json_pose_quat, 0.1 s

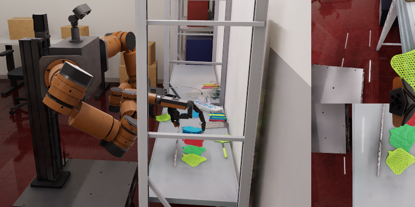R 487 -158 143, 0 0 -100, -76 65 0, 112, tips -94 -59 161, -150 -178 146, -125 -198 142, -37 -90 43, -19 -109 34. L 327 282 18, -6 12 -99, 70 71 5, 101, tips -93 62 159, -140 167 147, -116 189 147, -37 90 42, -19 109 34. Camera 508 -1777 851, -9 93 -34, 100 10 0
{"right": {"position": [0.487, -0.158, 0.143], "rotation": [0.003, -0.419, 0.908, 0.001], "gripper": 0.112, "thumb": [-0.094, -0.059, 0.161], "index": [-0.150, -0.178, 0.146], "middle": [-0.125, -0.198, 0.142], "ring": [-0.037, -0.090, 0.043], "little": [-0.019, -0.109, 0.034]}, "left": {"position": [0.327, 0.282, 0.018], "rotation": [0.049, -0.375, -0.924, -0.047], "gripper": 0.101, "thumb": [-0.093, 0.062, 0.159], "index": [-0.140, 0.167, 0.147], "middle": [-0.116, 0.189, 0.147], "ring": [-0.037, 0.090, 0.042], "little": [-0.019, 0.109, 0.034]}}

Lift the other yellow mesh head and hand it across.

{"right": {"gripper": 0.111, "thumb": [-0.094, -0.059, 0.160], "index": [-0.151, -0.179, 0.145], "middle": [-0.126, -0.199, 0.142], "little": [-0.019, -0.109, 0.035]}, "left": {"position": [0.327, 0.283, 0.018], "rotation": [0.045, -0.358, -0.931, -0.057], "gripper": 0.100, "thumb": [-0.093, 0.061, 0.159], "index": [-0.140, 0.168, 0.147], "ring": [-0.037, 0.090, 0.043]}}
